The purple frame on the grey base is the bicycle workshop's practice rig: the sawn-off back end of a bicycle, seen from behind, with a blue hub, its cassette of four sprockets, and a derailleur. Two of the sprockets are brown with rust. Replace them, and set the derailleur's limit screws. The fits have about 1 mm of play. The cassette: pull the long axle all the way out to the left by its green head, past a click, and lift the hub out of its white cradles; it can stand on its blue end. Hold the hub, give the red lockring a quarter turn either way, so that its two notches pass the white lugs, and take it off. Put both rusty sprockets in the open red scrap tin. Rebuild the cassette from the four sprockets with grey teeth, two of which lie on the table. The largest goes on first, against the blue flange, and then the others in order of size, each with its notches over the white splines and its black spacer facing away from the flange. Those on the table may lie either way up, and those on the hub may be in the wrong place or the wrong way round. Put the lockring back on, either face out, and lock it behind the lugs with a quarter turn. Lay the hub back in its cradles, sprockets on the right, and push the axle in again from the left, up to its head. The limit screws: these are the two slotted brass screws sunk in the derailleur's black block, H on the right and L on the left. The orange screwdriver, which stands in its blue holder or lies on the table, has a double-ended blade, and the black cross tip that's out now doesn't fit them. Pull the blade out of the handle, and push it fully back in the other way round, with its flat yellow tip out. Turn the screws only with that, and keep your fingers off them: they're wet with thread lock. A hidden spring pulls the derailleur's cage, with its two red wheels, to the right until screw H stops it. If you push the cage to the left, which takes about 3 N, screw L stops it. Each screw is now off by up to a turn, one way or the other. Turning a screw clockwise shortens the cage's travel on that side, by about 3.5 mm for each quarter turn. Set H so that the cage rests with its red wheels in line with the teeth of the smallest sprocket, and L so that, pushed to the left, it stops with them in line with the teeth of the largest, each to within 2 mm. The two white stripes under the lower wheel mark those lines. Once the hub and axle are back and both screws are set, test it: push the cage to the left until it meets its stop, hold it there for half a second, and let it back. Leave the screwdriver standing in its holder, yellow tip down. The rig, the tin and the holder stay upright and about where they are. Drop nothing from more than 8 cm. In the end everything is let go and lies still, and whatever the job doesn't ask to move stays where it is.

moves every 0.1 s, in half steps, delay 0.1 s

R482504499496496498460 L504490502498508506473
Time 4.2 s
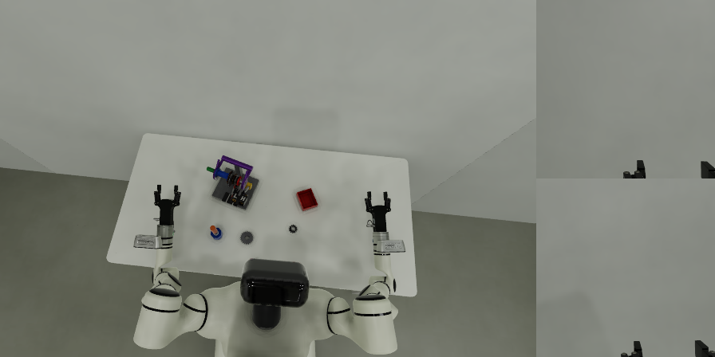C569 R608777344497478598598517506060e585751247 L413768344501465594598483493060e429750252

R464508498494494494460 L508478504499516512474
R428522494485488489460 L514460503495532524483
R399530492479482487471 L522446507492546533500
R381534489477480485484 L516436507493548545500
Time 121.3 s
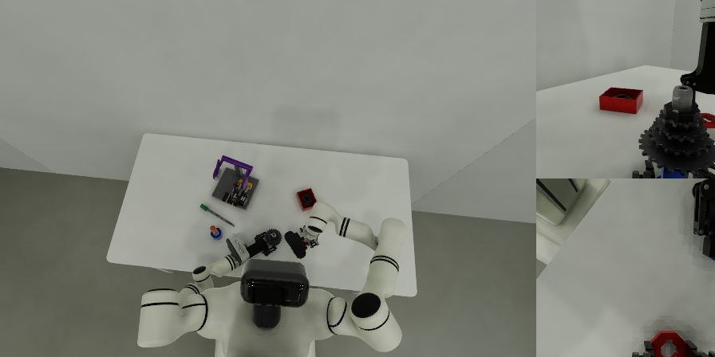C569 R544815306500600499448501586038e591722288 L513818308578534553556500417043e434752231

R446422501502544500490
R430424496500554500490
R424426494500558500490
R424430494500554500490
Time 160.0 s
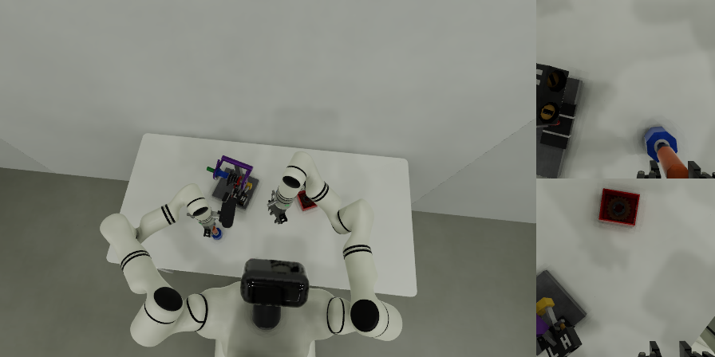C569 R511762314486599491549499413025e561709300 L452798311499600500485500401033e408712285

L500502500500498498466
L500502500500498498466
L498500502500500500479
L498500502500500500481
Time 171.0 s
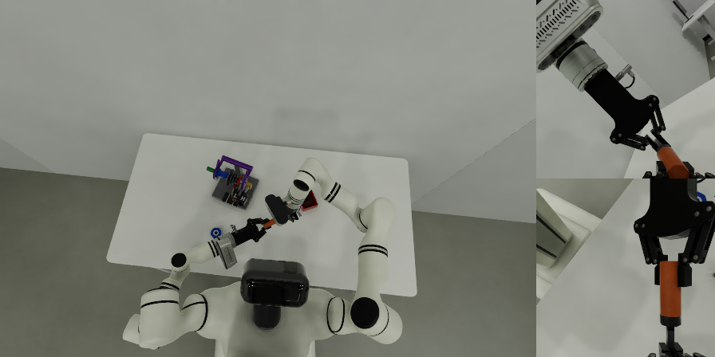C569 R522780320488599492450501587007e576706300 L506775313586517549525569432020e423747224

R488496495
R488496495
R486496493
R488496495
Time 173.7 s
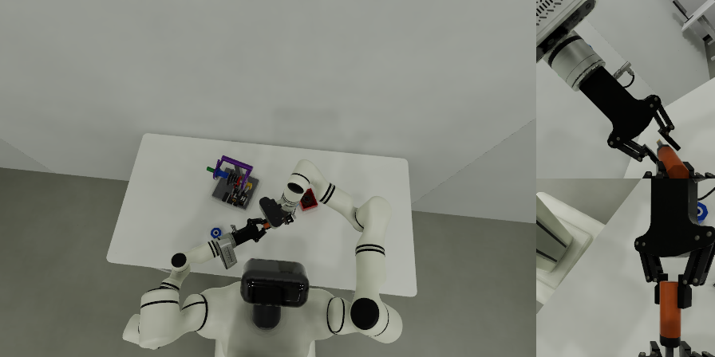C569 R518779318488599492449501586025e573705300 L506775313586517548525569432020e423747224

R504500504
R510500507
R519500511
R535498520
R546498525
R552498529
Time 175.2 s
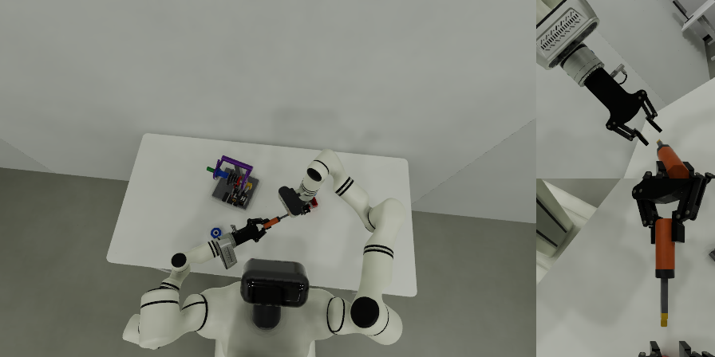C569 R532778327488599492449501586025e581704299 L506774312585517549526568432020e423746220

L440520461480478495490
L417526445471470492490
L398536434465462490490
L392536430463460490490
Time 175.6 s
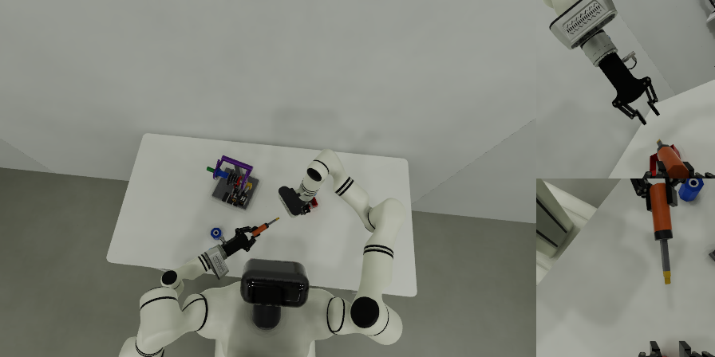C569 R532778327488599492449501586025e581704299 L494777304578520560540556428020e425741208

L394538442463458488490
L401538456463458488490
L420538505459454486490
L433540546457452486490
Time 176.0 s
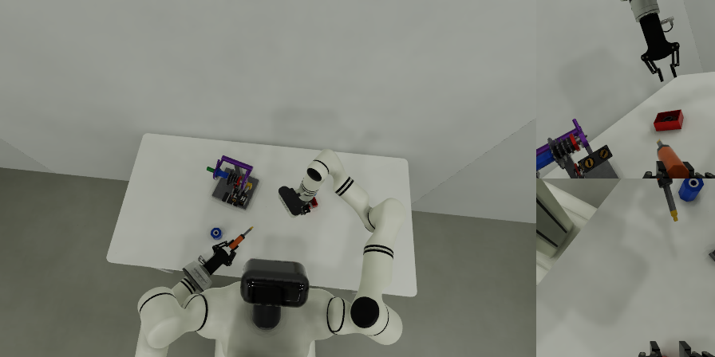C569 R532778327488599492449501586025e581704299 L474784296560532574567532432020e428730193

L452534579461454488490
L461534596463458492490
L469520592476468499490
L451532585470468502490e352486713
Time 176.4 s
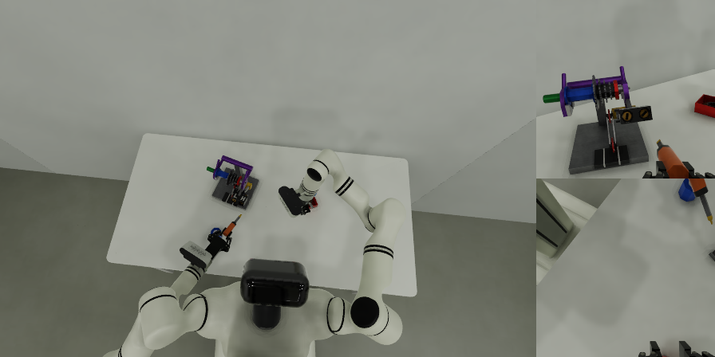C569 R532778327488599492449501586025e581704299 L468790311541546579588504452020e410729207

L448532565474474503490e425492653
L478514537488488503490
L497502514
L500500506
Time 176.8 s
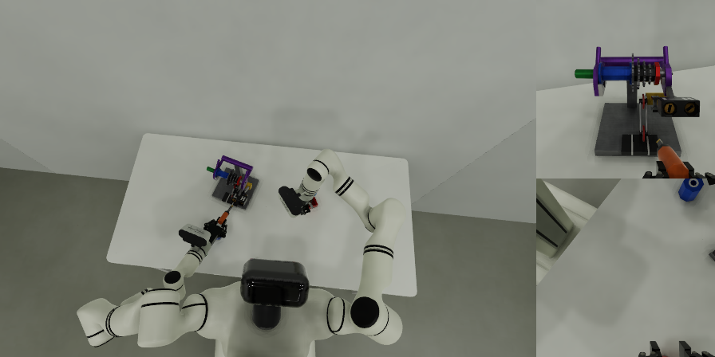C569 R532778327488599492449501586025e581704299 L462794320530557577593500464020e396728229

hold
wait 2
L502506506
L505512514
L512520527
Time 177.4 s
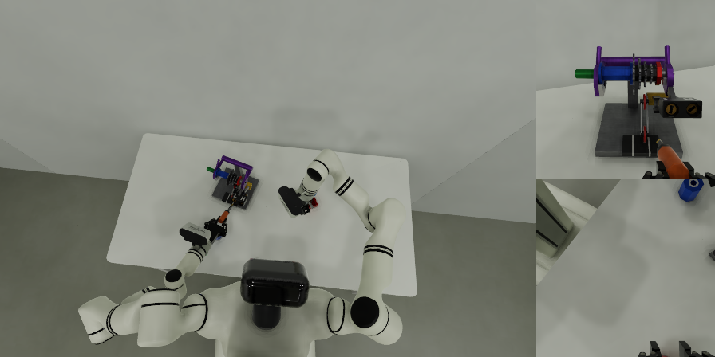C569 R532778327488599492449501586025e581704299 L462796321530557577593500464020e397730232

L518526537
L518522537
L514518533500502498490
L498510528
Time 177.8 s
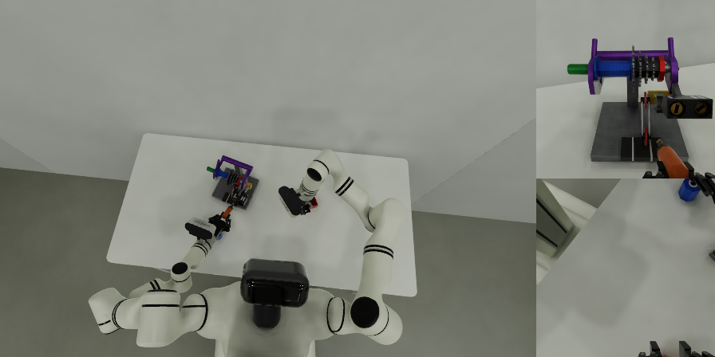C569 R532778327488599492449501586025e581704299 L465801328530557576593500463020e399733237

L483504525
L469502520
L461502516
L461500516
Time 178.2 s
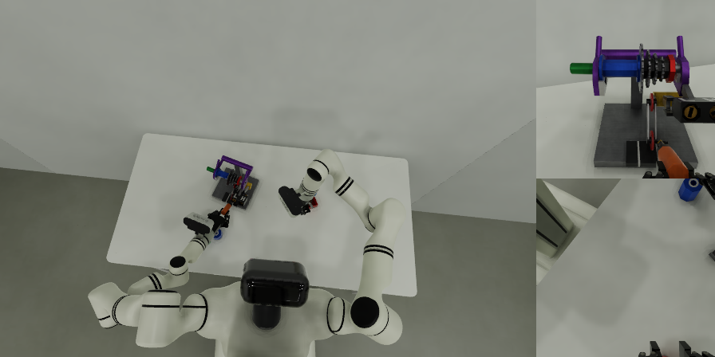C569 R532778327488599492449501586025e581704299 L462802331532557576593498463020e398732239

L463500514
L473500510
L478500507
L484500505
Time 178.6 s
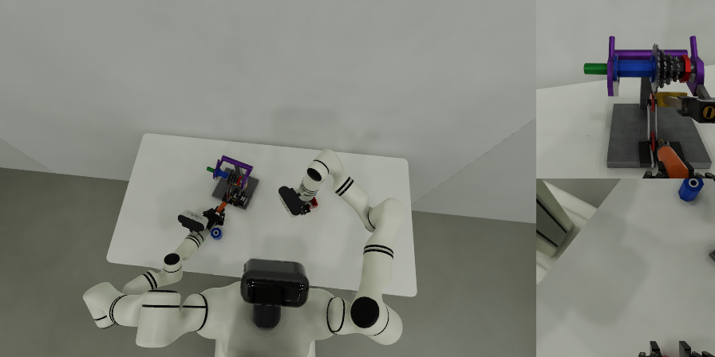C569 R532778327488599492449501586025e581704299 L458802333532557576593499462020e397730239

L484500505
L486500505
L486500505
L486500505
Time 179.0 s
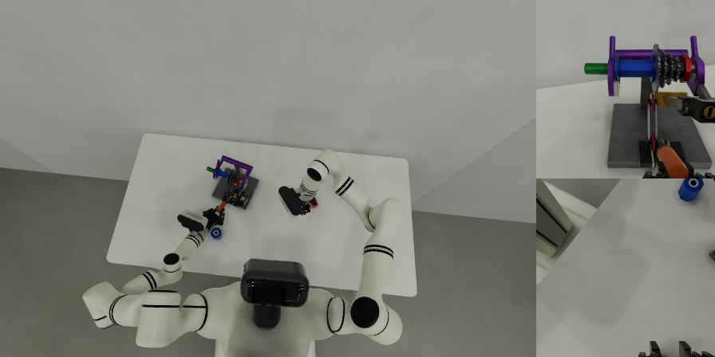C569 R532778327488599492449501586025e581704299 L458802333532557576593499462020e397730239

L488500505
L492500502
L494500502
L496500502
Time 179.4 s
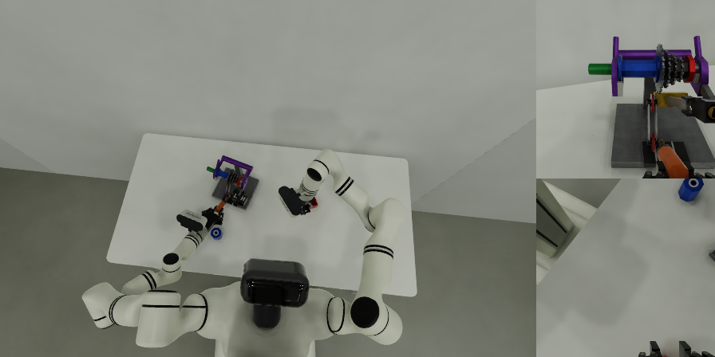C569 R532778327488599492449501586025e581704299 L456802333531557576593499463020e396730239

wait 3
L496500502
L496500502
L494500502
L492500502
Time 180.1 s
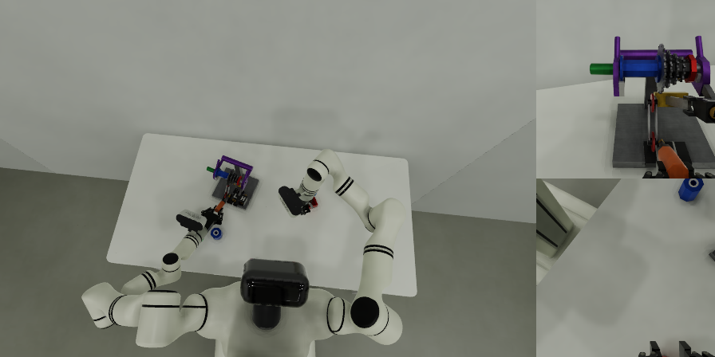C569 R532778327488599492449501586025e581704299 L456802333531557576593499463020e396730239

L492500502
L492500502
L494500502
L494500502
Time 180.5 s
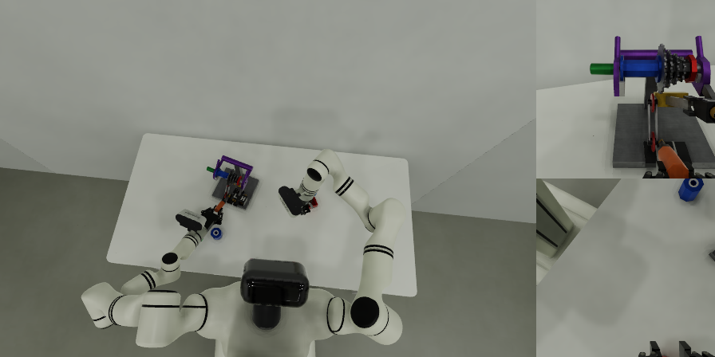C569 R532778327488599492449501586025e581704299 L456802333532557576593499462020e396730239

L494500502
L494500502
L494500502
L494500502
L500500500
L506500498
L522500493
L535500486
L545496475498498494490
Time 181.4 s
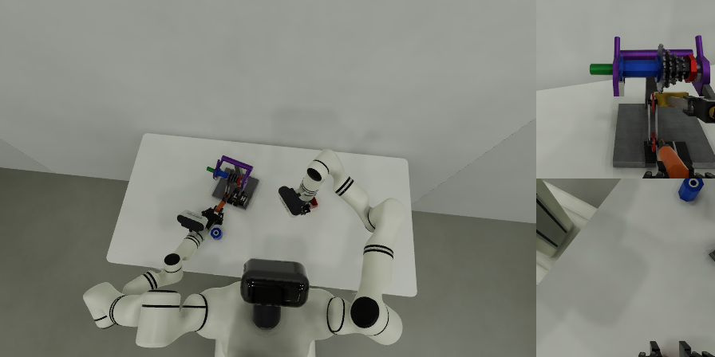C569 R532778327488599492449501586025e581704299 L458802333529557577593501464020e397731238

L546490469497498490490
L528478456495492484490
L513466443493486476490
L502456432496484468490
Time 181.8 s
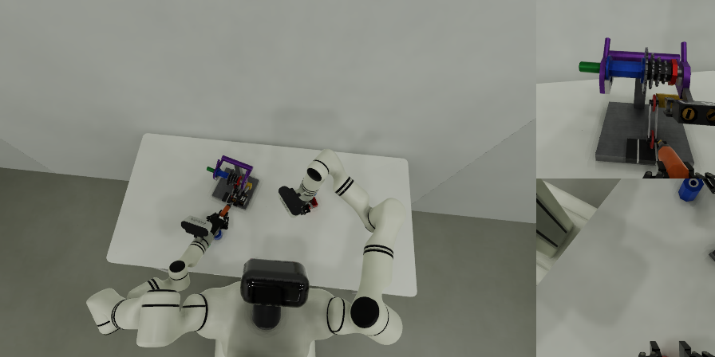C569 R532778327488599492449501586025e581704299 L462797325529556577595490471020e400732229

L500448424502484462490
L506446434504484462490e567484346
L515444449504484462490e585488371
L523446483498484464490
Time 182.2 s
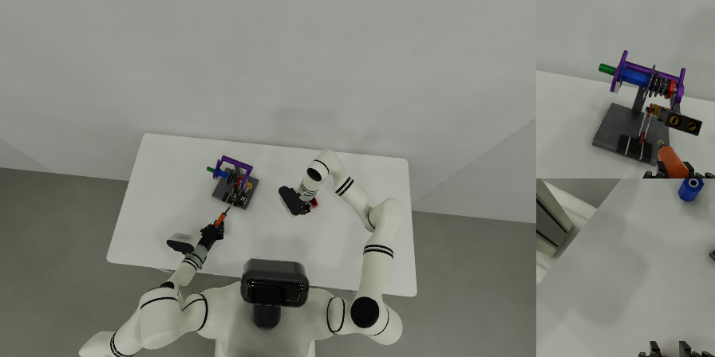C569 R532778327488599492449501586025e581704299 L461786314532546583593467482020e405729209

L524456505490486471490
L525466515491492480490
L521480511493498486490e468500538
L518488505498502492490
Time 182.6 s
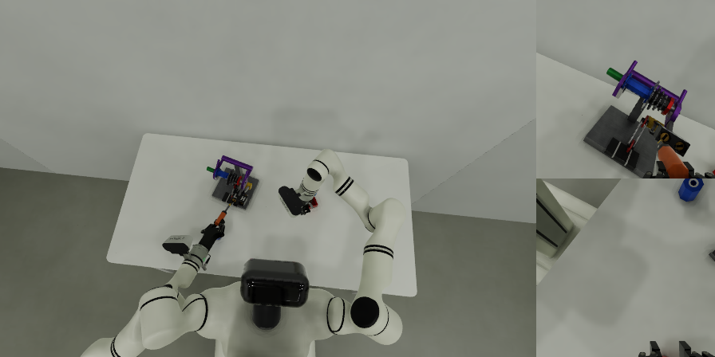C569 R532778327488599492449501586025e581704299 L462781316531547583588453494019e406728207

L516490501
L518492497
L518492497
L518494497
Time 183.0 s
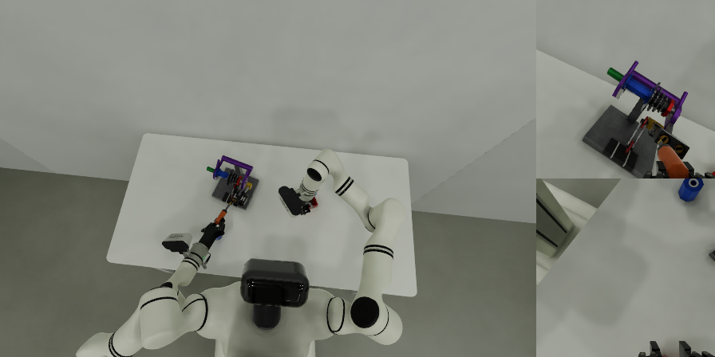C569 R532778327488599492449501586025e581704299 L462781316531548582588453494019e404727209

L516492497
L512494499
L508496500
L504498500
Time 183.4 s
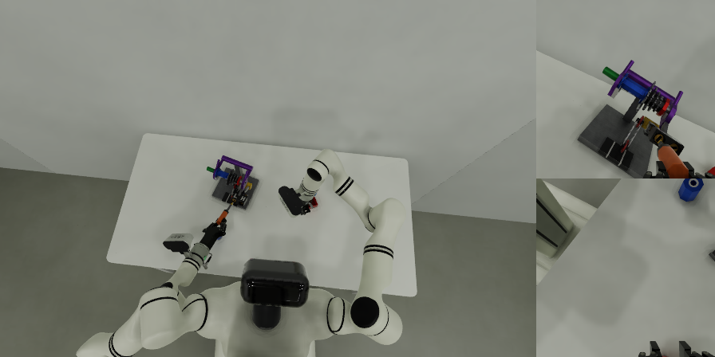C569 R532778327488599492449501586025e581704299 L464780316532547582588452493020e404728210

hold
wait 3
L500502506
L499504510
L496504508498500498490
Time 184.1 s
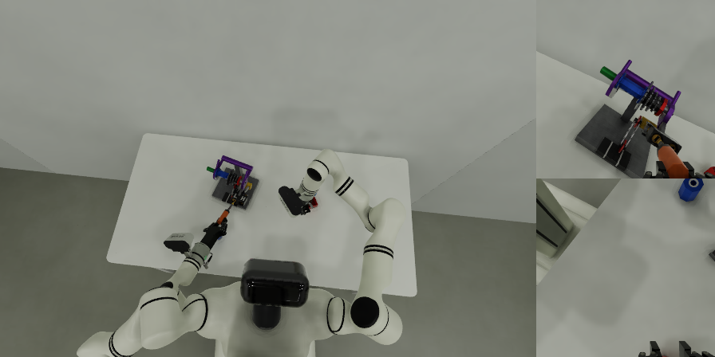C569 R532778327488599492449501586025e581704299 L464780317533547582587452492020e404728211

L498504508
L498504508
L498504504
hold
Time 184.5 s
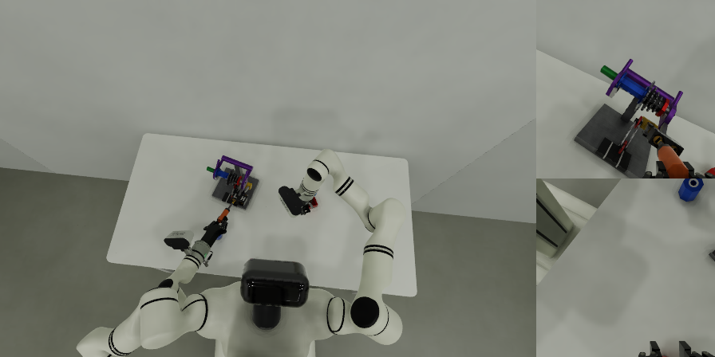C569 R532778327488599492449501586025e581704299 L464781318534547582587451493020e403729213

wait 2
L498502502
L500502504
L502502506
L502504506
L502504504
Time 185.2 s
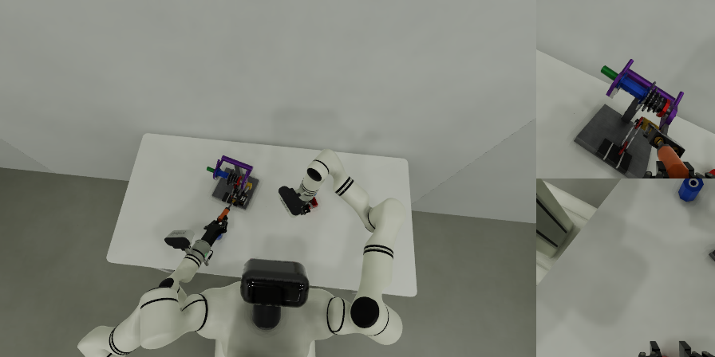C569 R532778327488599492449501586025e581704299 L464781319533547582587451493020e403729213

hold
hold
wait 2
L500500500505506514490
L500500500509514525490
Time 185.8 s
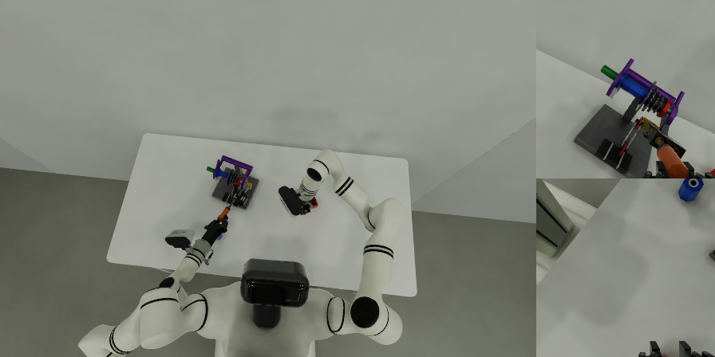C569 R532778327488599492449501586025e581704299 L465782319533547582589455491020e402729215

L498496502519528547490
L496498502528538569490
L496496504533546580490
L496496504533548584490
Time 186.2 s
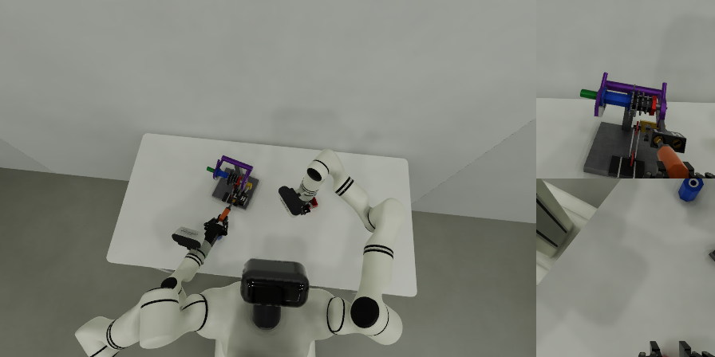C569 R532778327488599492449501586025e581704299 L465782319533548582593500463020e398727221

L494492506535548586490
L496492508535548584490e477484549
L498492508535548584490
L498494506533548584490
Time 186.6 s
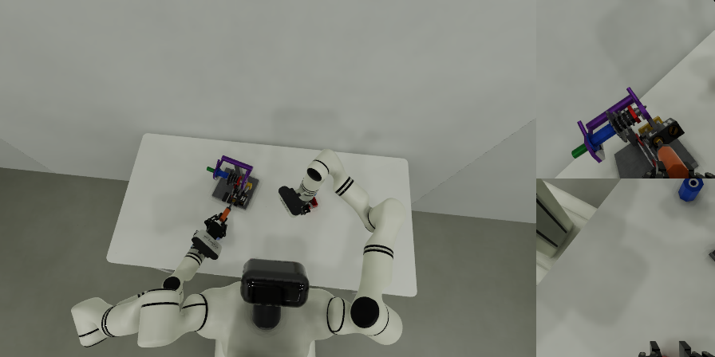C569 R532778327488599492449501586025e581704299 L464781319532548582554562443020e393724232

L500492506533548584490
L500490506535548584490e494492532
L502492506535548584490e499498518
L502496502533546580490
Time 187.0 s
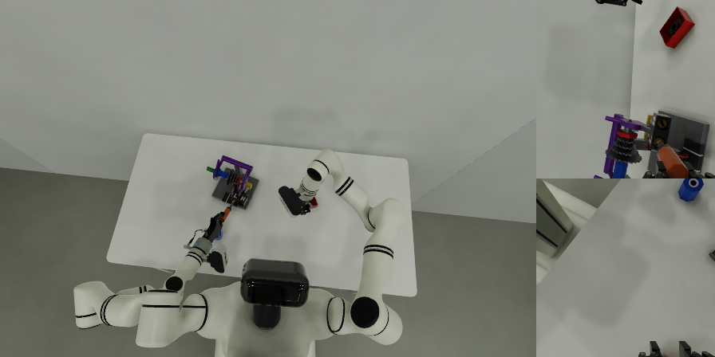C569 R532778327488599492449501586025e581704299 L464780320531547583483588456020e391722241

L506494502533548582490
L502494504533548584490e501498516
L504494506533548582490e502504500
L504500500531546578490
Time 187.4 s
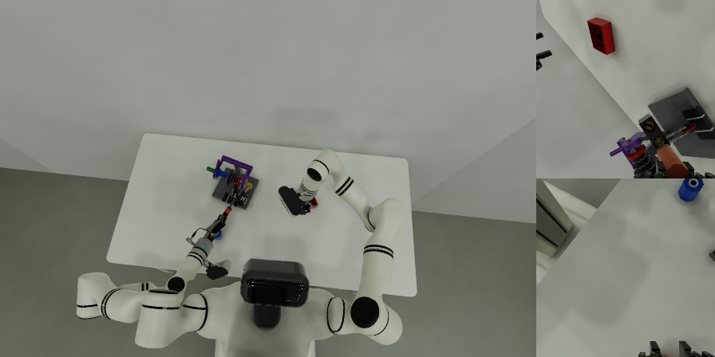C569 R532778327488599492449501586025e581704299 L465779321532546583423563494020e391721246

L504500498530544576490
L504498502530542572490e502502506
L504498502521530553490e501508484
L502500498512518531490
